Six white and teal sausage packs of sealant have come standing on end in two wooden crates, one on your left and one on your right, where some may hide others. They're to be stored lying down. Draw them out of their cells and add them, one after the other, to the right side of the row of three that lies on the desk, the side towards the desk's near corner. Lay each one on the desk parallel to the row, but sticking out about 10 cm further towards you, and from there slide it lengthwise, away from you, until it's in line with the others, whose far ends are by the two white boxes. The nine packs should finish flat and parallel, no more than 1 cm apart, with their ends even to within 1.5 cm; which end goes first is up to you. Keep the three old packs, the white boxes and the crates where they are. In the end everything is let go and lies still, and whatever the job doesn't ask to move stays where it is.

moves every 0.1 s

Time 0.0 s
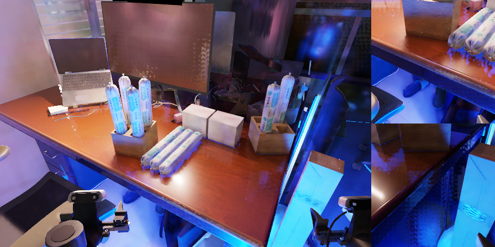C532 R595626345497525597600500503088 L444623347498523597600498503088

L502497512501499500484
L504494525502498500484
L505484543507496501490
L505474555511495501500
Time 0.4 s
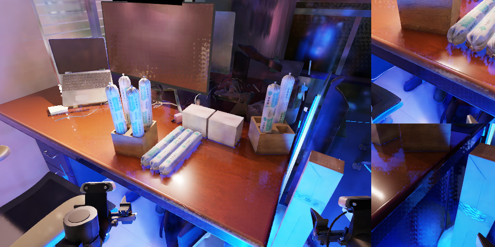C532 R595626345497525597600500503088 L447626357496529596600500504072

L506466563514494500500
L507464564514494500500
L507470563512494500500
L507475561510495500500
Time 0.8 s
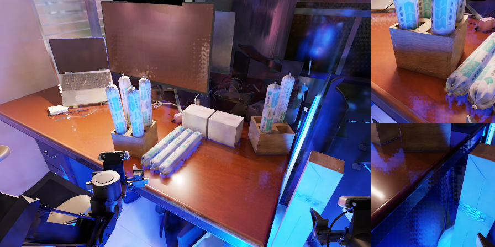C532 R595626345497525597600500503088 L450617381490518598599500510072

L508479560508495500500
L508480559507495500500
L507482559507494501500
L505483559507494501500
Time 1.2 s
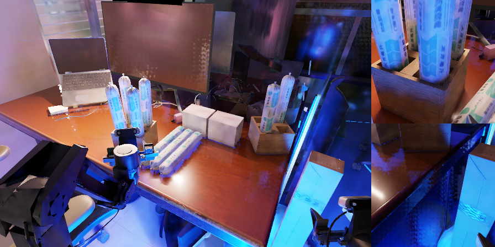C532 R595626345497525597600500503088 L454611405484510598599499516072

L502487552507494501500
L499490545507494501500
L497494524504496501500
L497494508502498501500
